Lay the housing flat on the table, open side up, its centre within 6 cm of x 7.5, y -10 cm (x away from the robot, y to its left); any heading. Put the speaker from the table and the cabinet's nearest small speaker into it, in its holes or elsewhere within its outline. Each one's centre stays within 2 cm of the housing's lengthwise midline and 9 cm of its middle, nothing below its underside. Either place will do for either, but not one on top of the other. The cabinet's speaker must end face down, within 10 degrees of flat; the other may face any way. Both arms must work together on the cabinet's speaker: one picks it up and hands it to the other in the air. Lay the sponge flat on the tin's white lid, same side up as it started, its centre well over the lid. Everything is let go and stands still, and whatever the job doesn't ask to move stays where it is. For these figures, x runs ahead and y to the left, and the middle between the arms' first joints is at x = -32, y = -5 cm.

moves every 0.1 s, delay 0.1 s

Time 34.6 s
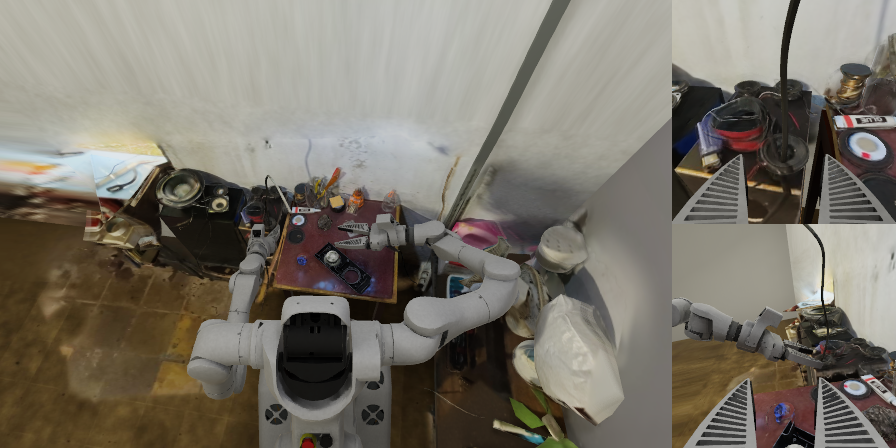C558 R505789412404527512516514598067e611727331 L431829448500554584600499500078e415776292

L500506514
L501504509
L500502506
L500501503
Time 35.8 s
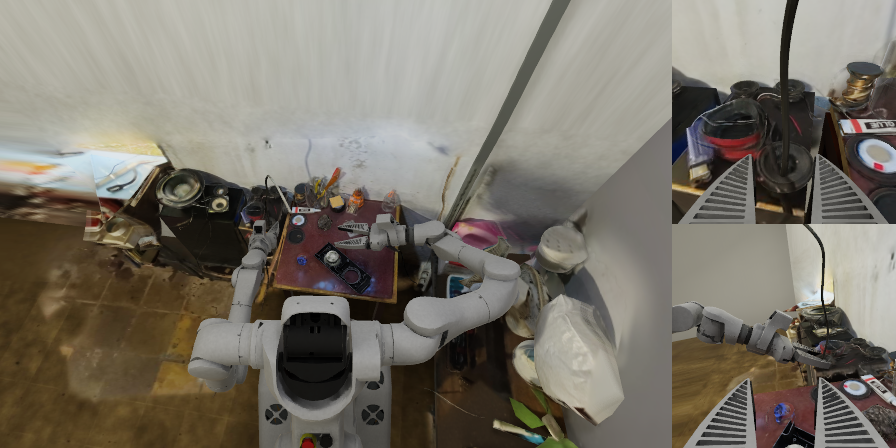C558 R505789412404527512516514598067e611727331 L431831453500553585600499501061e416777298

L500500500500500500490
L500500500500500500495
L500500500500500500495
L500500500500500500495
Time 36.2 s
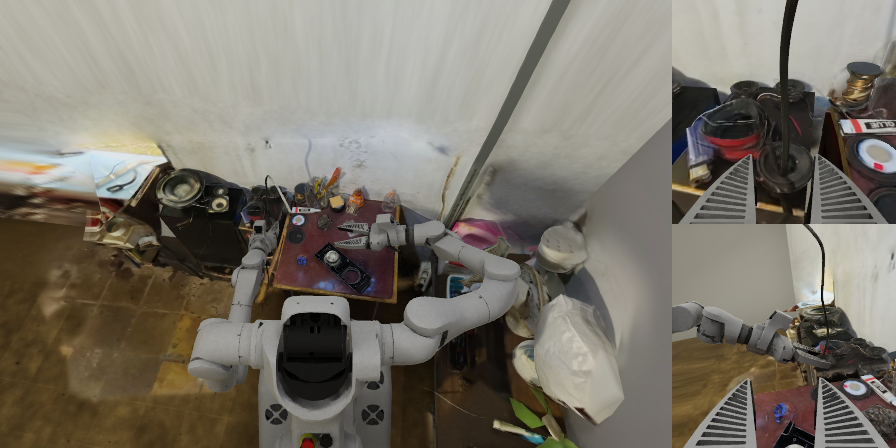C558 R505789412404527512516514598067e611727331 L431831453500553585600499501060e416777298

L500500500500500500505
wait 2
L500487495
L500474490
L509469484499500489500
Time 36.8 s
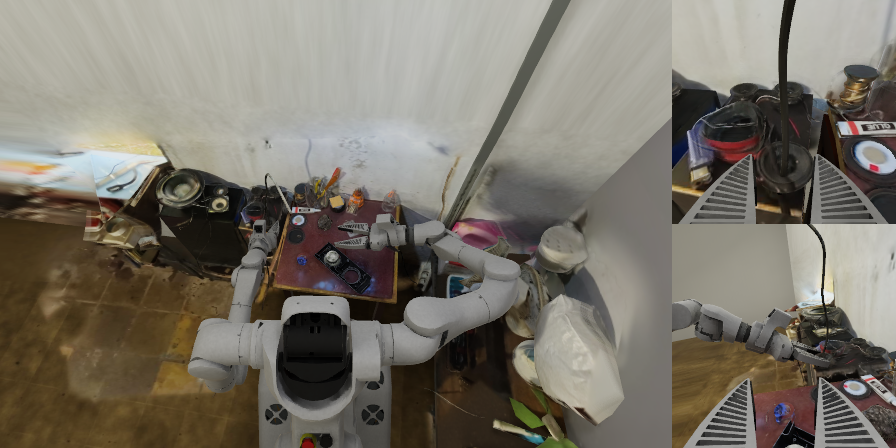C558 R505789412404527512516514598067e611727331 L432828452500553585600500500060e416777297

L521472480498500478500
L530479479498500472500
L534485480497501469500
L534487481497501468500
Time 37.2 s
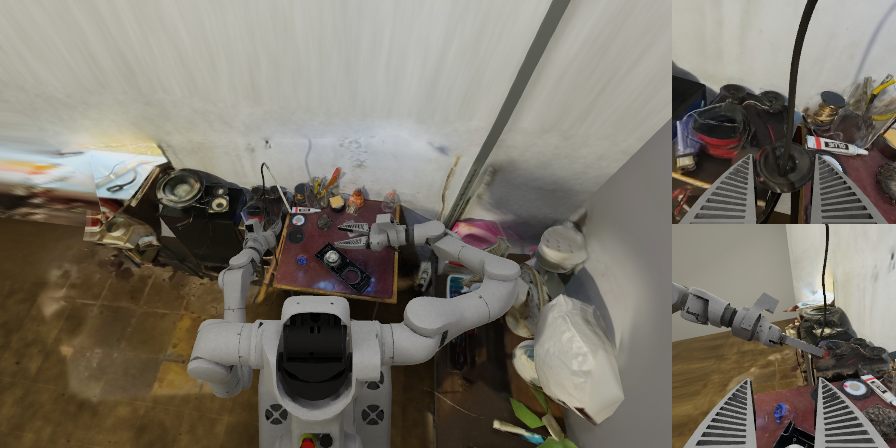C558 R505789412404527512516514598067e611727331 L439818445516553583595469501060e420778291

L534486482498500468500
L536485482498500467500
L537486481497501467500
L537486481497501467500e513500492
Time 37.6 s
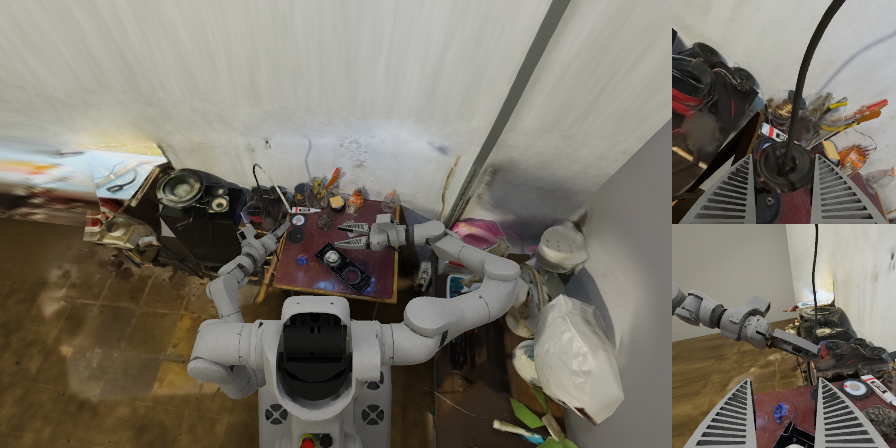C558 R505789412404527512516514598067e611727331 L451813438538543582572430503060e430779287

L537484482498501467500e509499491
L530491480496501469500
L532490480496501468500
L535485482498501467500e511498491
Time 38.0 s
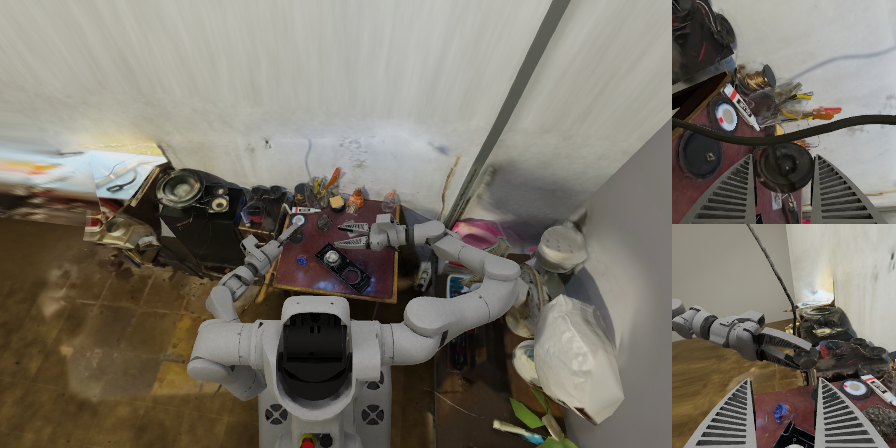C558 R505789412404527512516514598067e611727331 L465808431555525580533406507060e436779283

L534484483498501467500e505498488
L528490481496500469500
L528488481497500469500
L528487482498500470500e505498490
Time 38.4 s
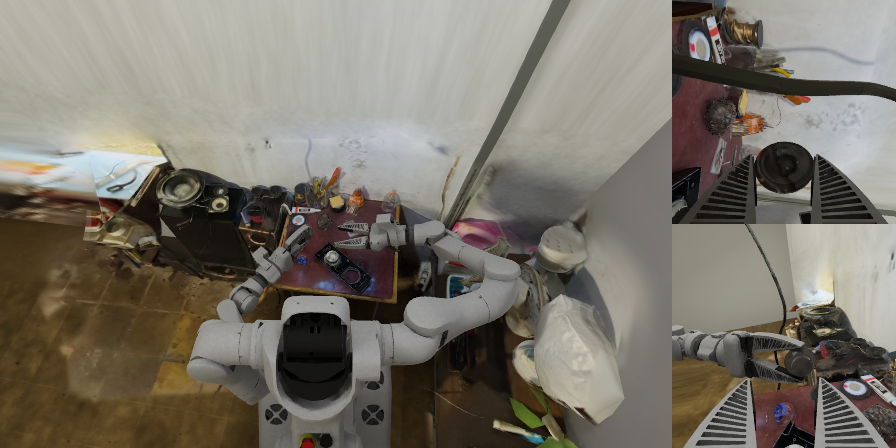C558 R505789412404527512516514598067e611727331 L477802425561503579493401509060e440778281

L525488484497500472500e499498490
L513497488497500482500
L506499492499500490500
L504495495500500492500
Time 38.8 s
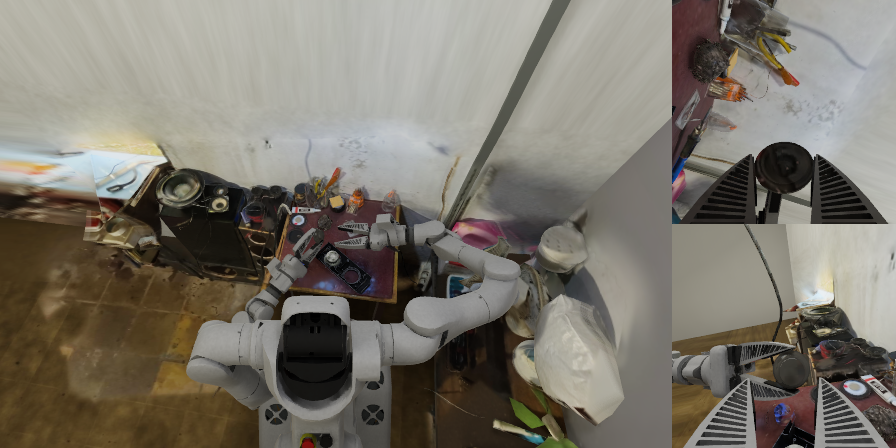C558 R505789412404527512516514598067e611727331 L487798419558484579457410513060e442778278

L505494495500500493500e487500494
L504494497500500495500e486500494
L496505497
L496501499
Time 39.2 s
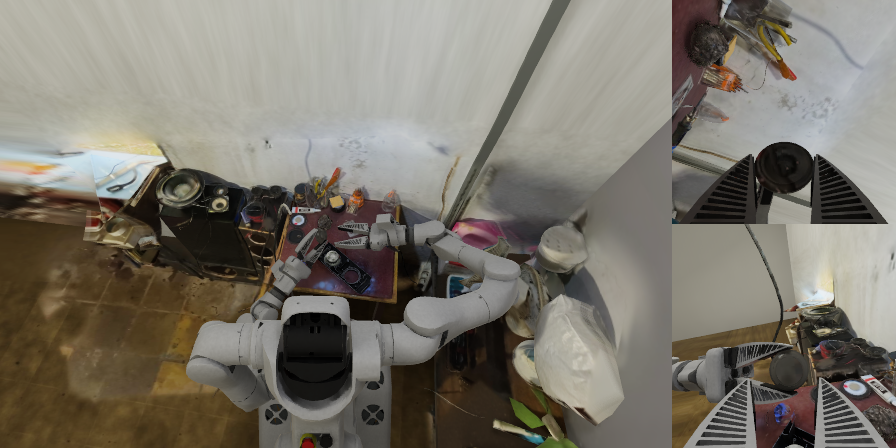C558 R505789412404527512516514598067e611727331 L490796418557479579451414513060e439778277

L498498499
L498498500
L498498500
hold
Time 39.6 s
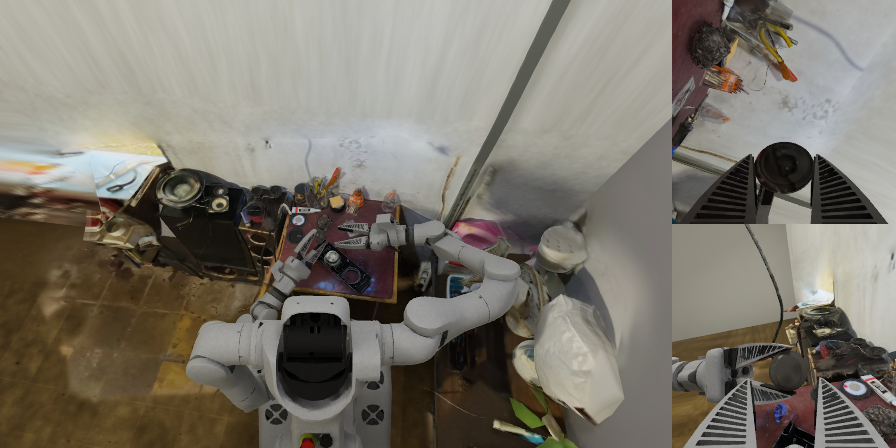C558 R505789412404527512516514598067e611727331 L489797417557480580451414513060e439778277

hold
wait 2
R490501504
R479502509
R475504509
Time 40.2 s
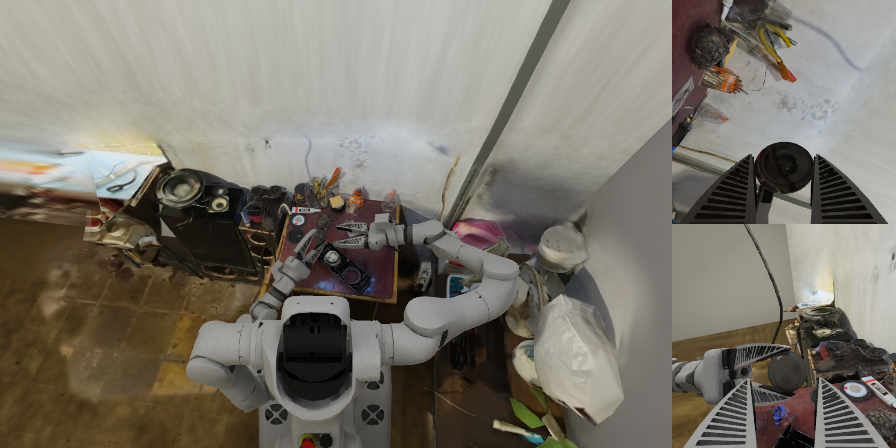C558 R504789413404526512516514598067e611727332 L489796417557479580450414513060e439778277

R476507507
R481509504499500499496
R484509502
R490507501
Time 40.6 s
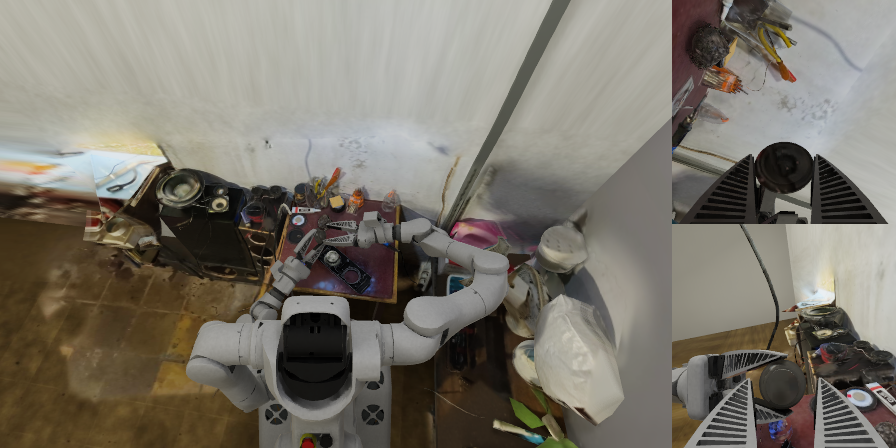C558 R495791416404527512516514598066e607730337 L489796417557479580450414513060e439778277

R493505500
R497503500
R499502500e499505498
R500502500
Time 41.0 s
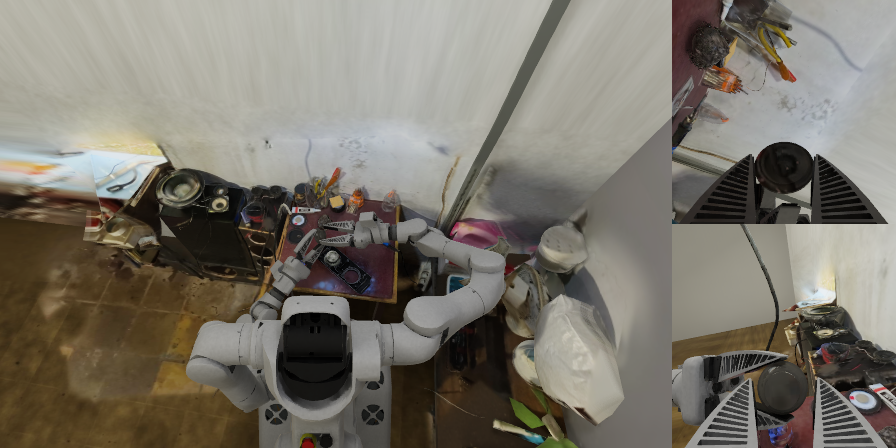C558 R492793416404527512516514598063e606731338 L489796417557479580450414513060e439778277

R502506496
R501505497500500500495
R501503498500500500495
R501503498500500499490
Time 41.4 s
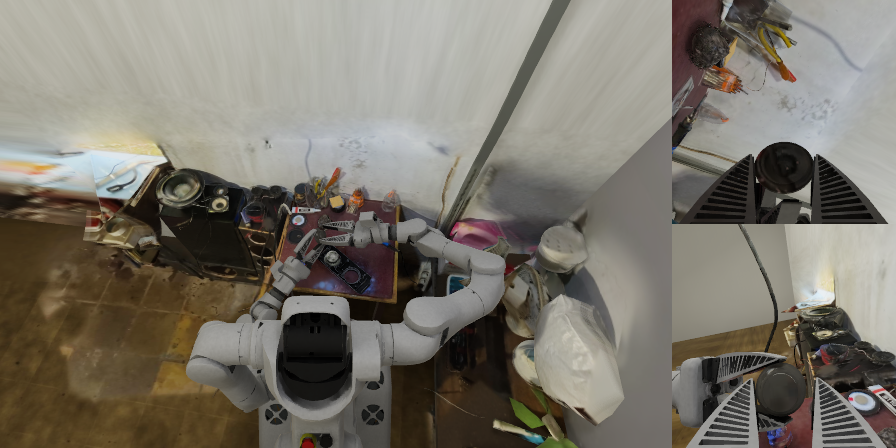C558 R491793417404526513517514598059e606732338 L489796417557479580450414513060e439778277

R501502499500500499490
R500500500500500500490
R500500501500500500490
R500500502500500500490
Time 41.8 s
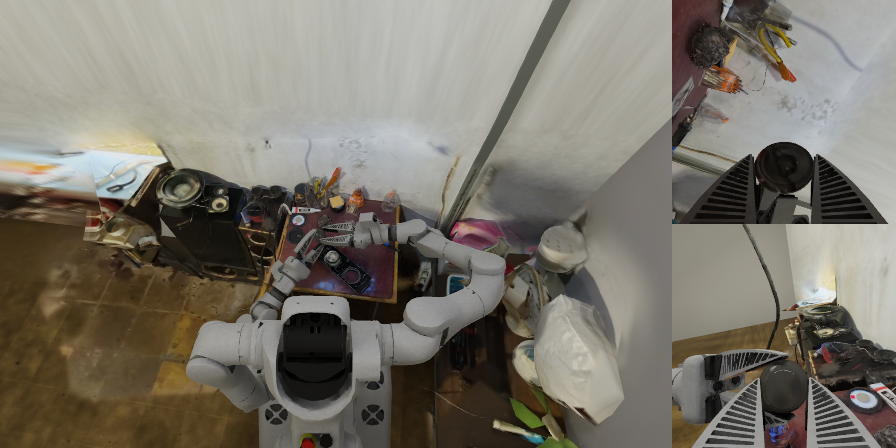C558 R491793416404527512516514598045e606732337 L489796417557479580450414513060e439778277

R501500502500501500490
R501500502500501500495
R501500502500501500495
R501500502500500500495
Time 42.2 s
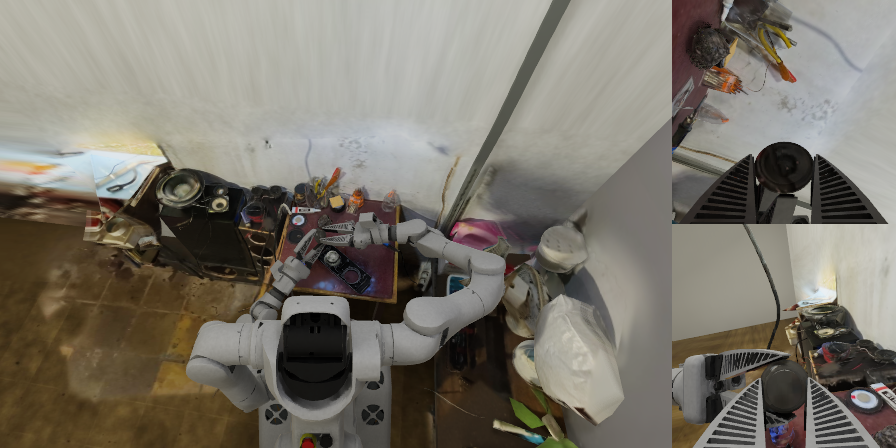C558 R491793416404527512516514598043e606732338 L489796418557479580450414513060e439778277

R501500502500500500505
hold
hold
hold
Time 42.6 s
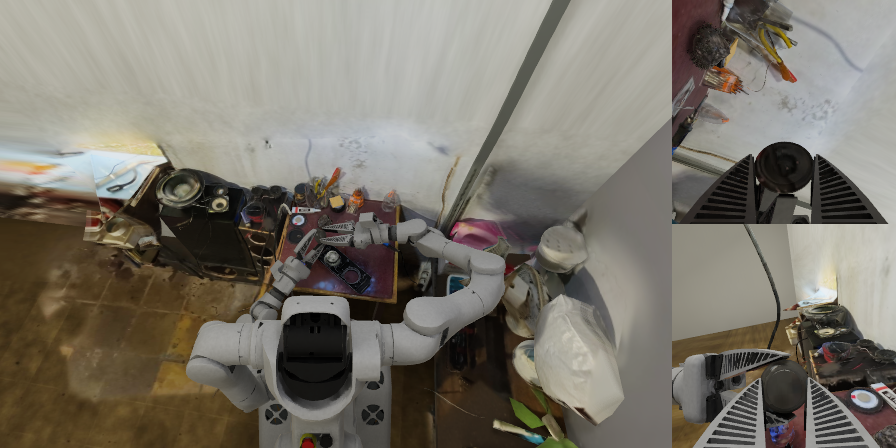C558 R491793416404527511516514598043e606732338 L489797417557480580450414513060e439778277

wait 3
L500500499500500500522
L500500499500500500522
L500499500500500500514
hold
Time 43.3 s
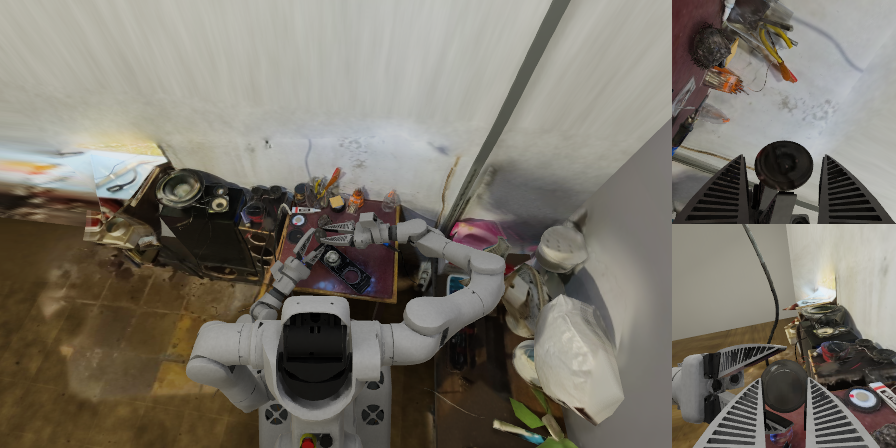C558 R492794416404527512516514598043e606732338 L489797417557480580450414513078e439778277

hold
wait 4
R512494498500501499500 L490504491
R524489496499502497500 L481508481
R529501489496506487500 L468509469e468493477
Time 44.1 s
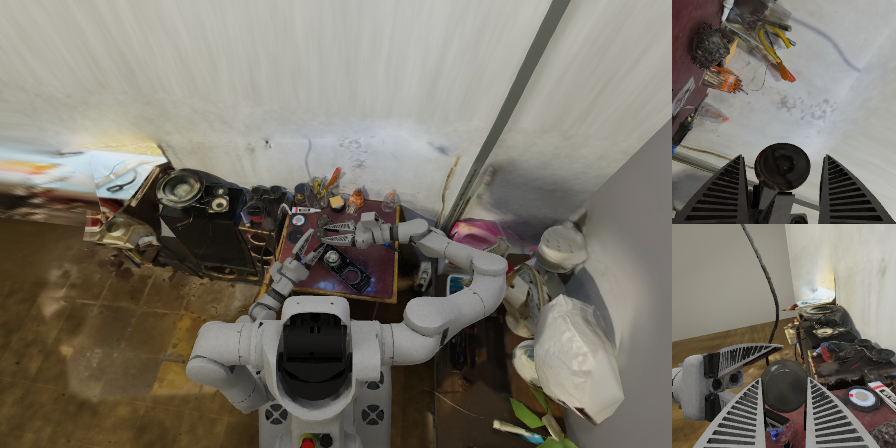C558 R494792416405528513517515597043e608730335 L487797415557479580450414513079e437777275

R528516481493510477500 L461507462e459489471
R526517479492511473500 L458504461
R525517480492511473500 L460493464
R523519479492511473500 L472492472
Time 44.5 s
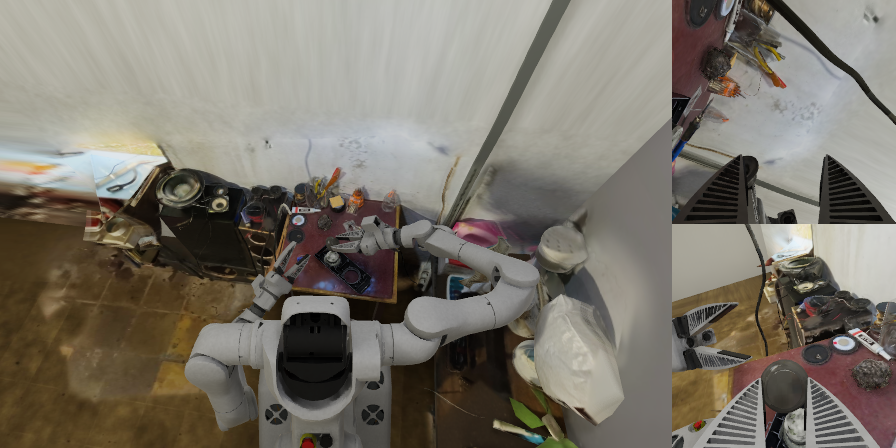C558 R503797410418553520533518593043e616719326 L473797403556479580449415513079e426774266

R522520477491512473500 L481495480e469485483
R521519476492511473500 L491498490e469488491
R520518478492509473500 L495506496
R518520479492508474500e475500549 L498504500
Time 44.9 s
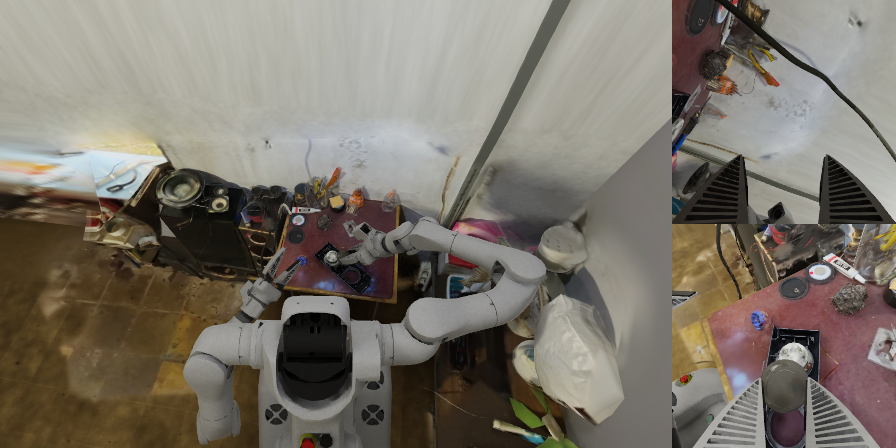C558 R514808399453586522559512580043e614713332 L464793395557479579450414513079e416769259

R517522481493508474500e467505550 L499502501
R510530483495504484500 L499501501e486495501
R503530493498500493500 L499502501e483494501
R500519496 L497503500
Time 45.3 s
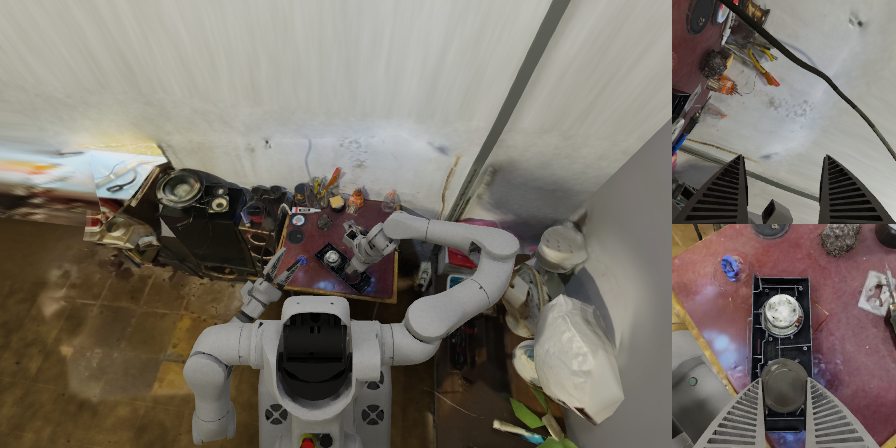C558 R519817394480596518568500574043e606714347 L464793395557479580450414513079e414768259

R501507500
R501502501
R501502501
R501502501
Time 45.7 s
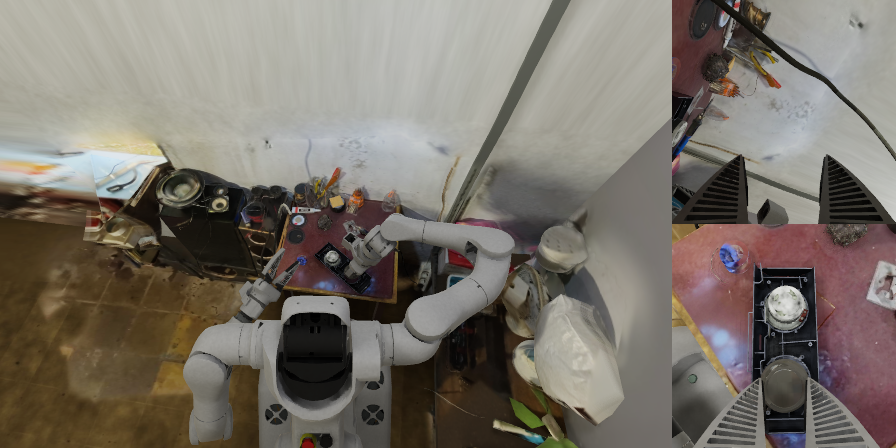C558 R519820393481597517568500574043e604715348 L464794395557480580451414514079e412767259

R501502501
R502501501
hold
hold
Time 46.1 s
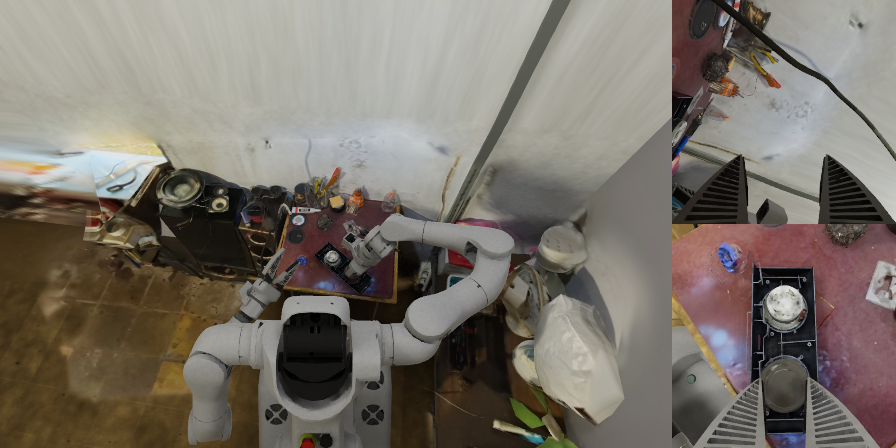C558 R520820393481597517568500574043e604716348 L464794395557480580450414513079e412767259

hold
R501508501
R502516502
R500519499
R499517498
R499514498
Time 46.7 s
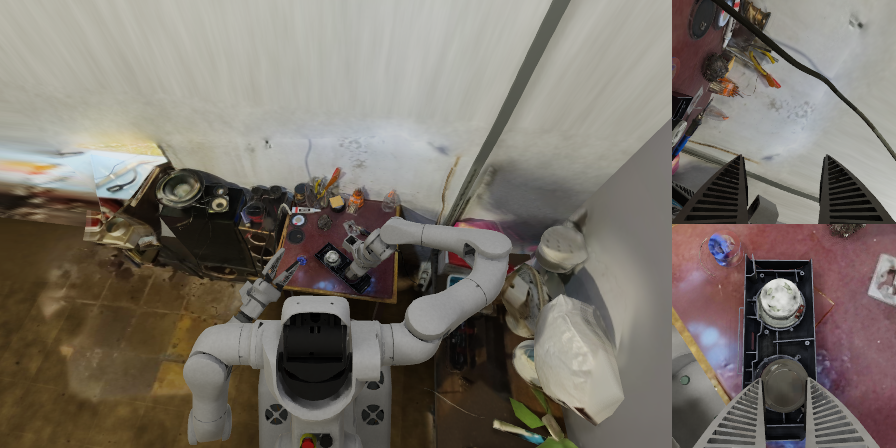C558 R520826394482597518568499573043e604718348 L464794395557480580450414513079e411767259

R499511498
R499507498
R499505499
R499503499
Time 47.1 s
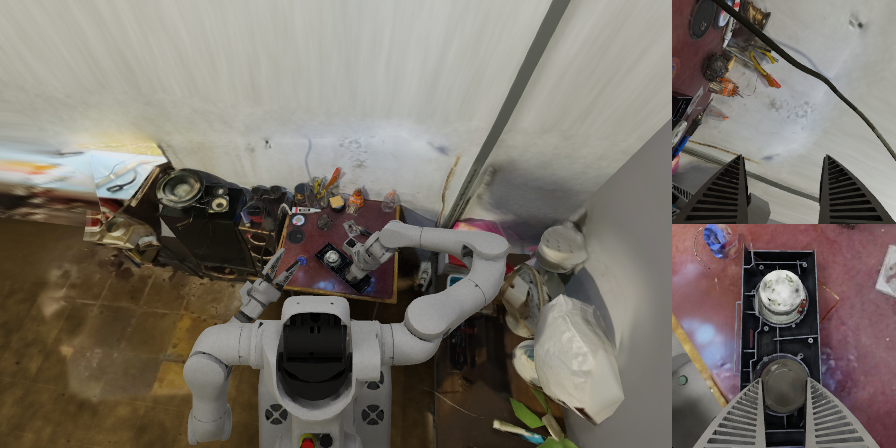C558 R520829394482597517568500573043e604720348 L464794395557480580450414513079e411767259

R499501499
R499500499500500500514
R499500500500500500514
R499500499500500500509
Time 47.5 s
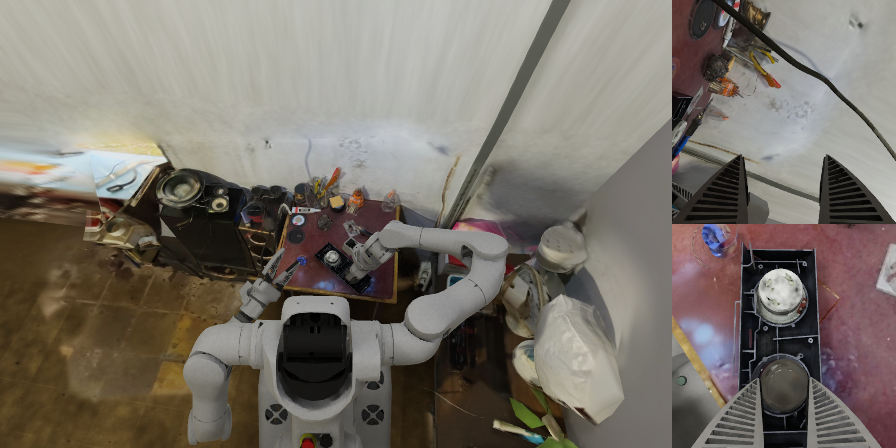C558 R520830394482597517568500573051e603720348 L464794395557480580450414513079e411767259

hold
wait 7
R500489500
R500478500
R505461505501500500513
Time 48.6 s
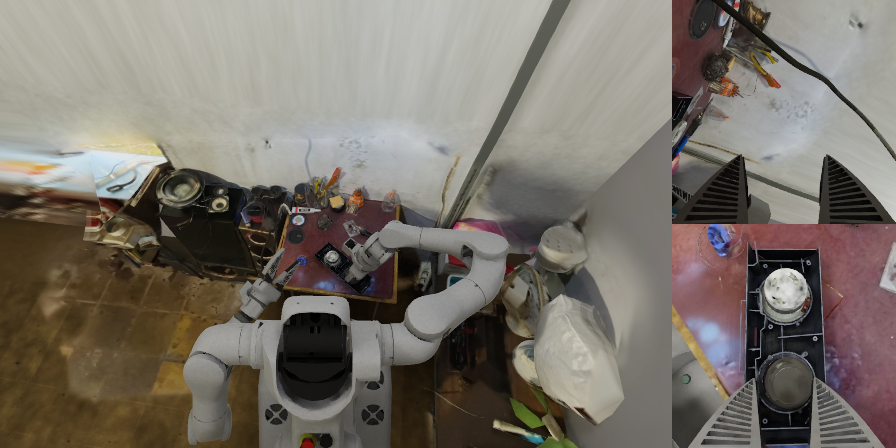C558 R520829392482597516568500573055e603720348 L464794395557480580450414513079e411767259

R509450507501500500513
R515450508502500500528
R519454509503500500523e513483488
R515465507502500500521e510489490
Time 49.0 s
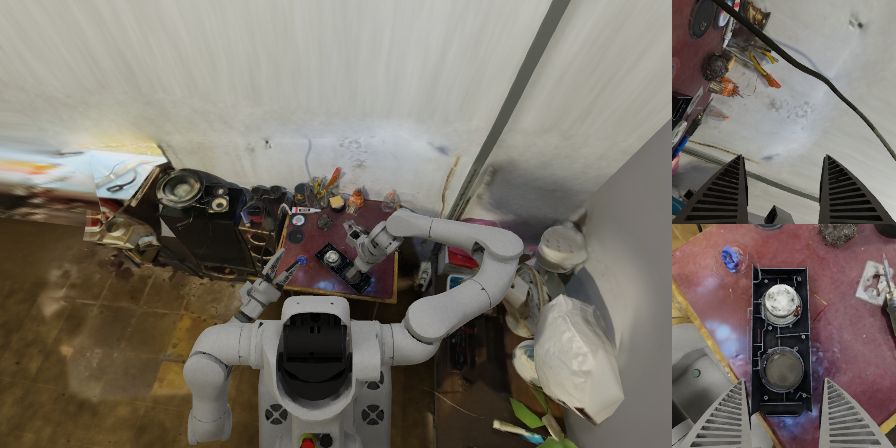C558 R524811392481597516568501573083e607711346 L464794395557480580450414513079e411767259

R512476504501500500512
R506486504501500500506
R502493504
R501496503
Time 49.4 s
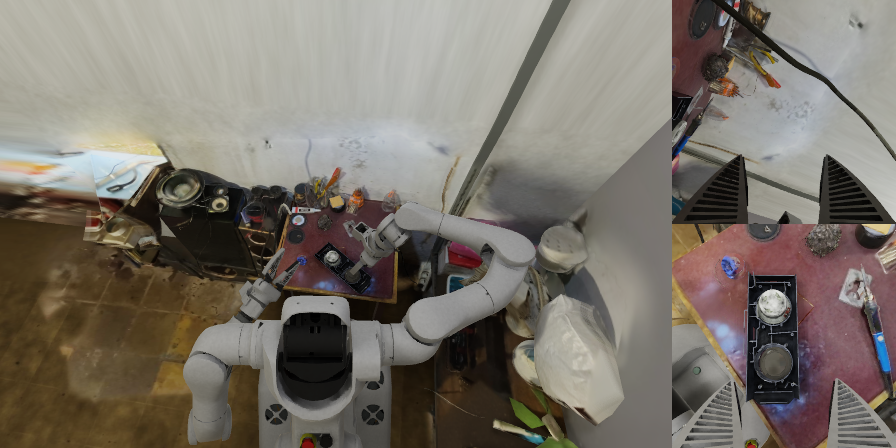C558 R527803393481597517568500573099e610708343 L464794395557480580450414513079e411767259

R501497503
R500497503
R500498502
R500498502
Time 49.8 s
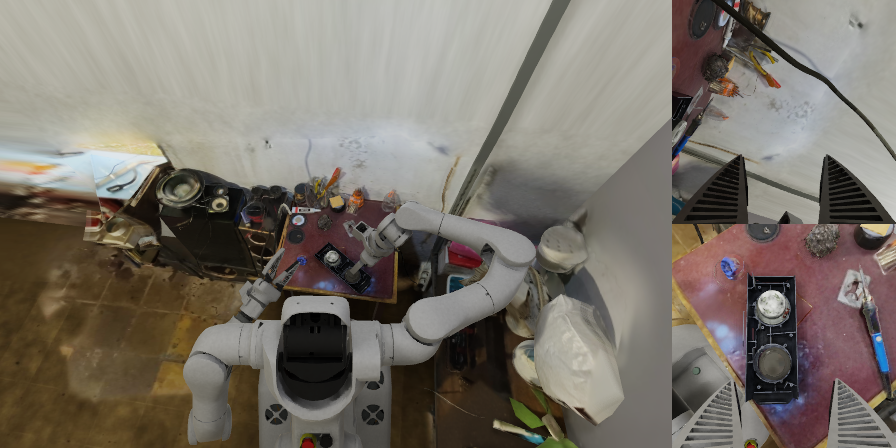C558 R528803393481597517568500573099e610708343 L464794395557480580450414513079e411767259

hold
hold
hold
hold
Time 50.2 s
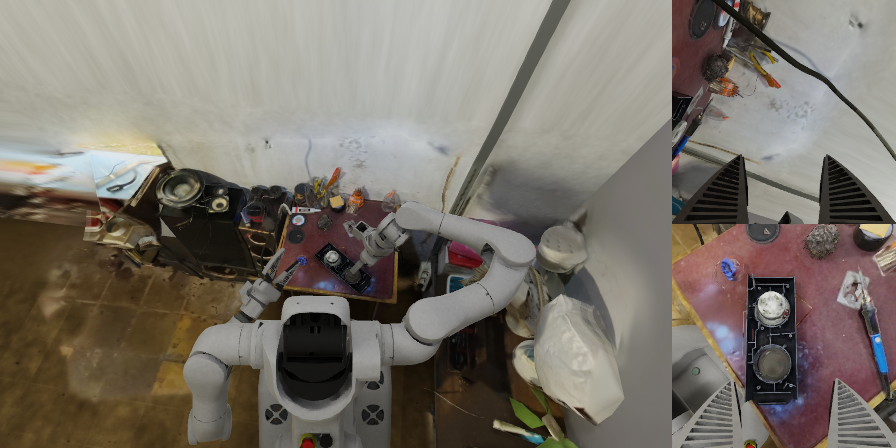C558 R528803393481597517568500573099e610708343 L464794395557480580450414513079e411767259

hold
hold
hold
hold
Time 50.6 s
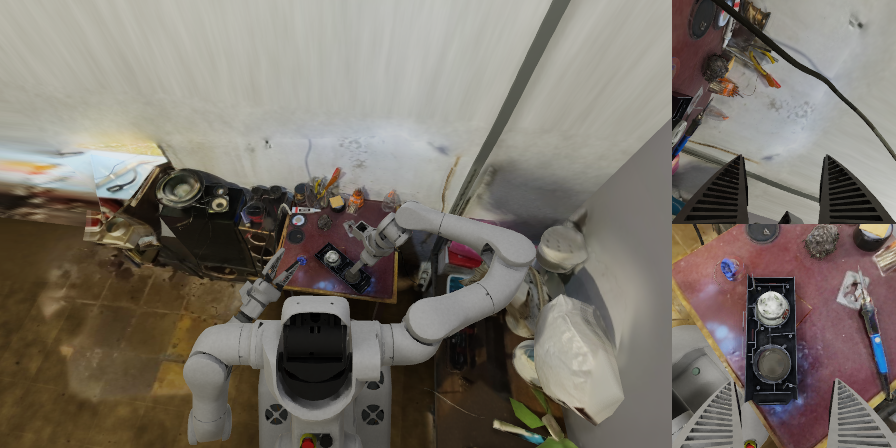C558 R528803393481597517568500573099e610708343 L464794395557480580450414513079e411767259

hold
hold
hold
hold
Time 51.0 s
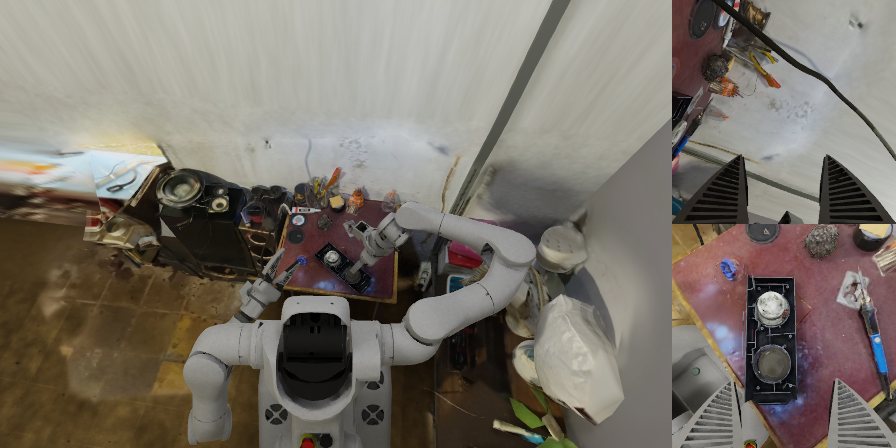C558 R528803393481597517568500573099e610708343 L464794395557480580450414513079e411767259

hold
hold
